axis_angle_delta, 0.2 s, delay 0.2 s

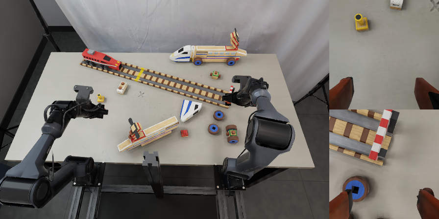R 307 -350 116, 30 -1 -95, -3 -100 0, 78. L 230 277 162, 49 -5 -87, -11 -99 -1, 70. Camera -192 -49 903, 50 3 -86, 3 -100 -2

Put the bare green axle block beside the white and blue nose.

right position: 6.9 0.3 2.0; rotation: 0.03 -0.14 -0.99 2.5; gripper: 7.8
left position: 0.0 0.0 0.0; gripper: 7.2
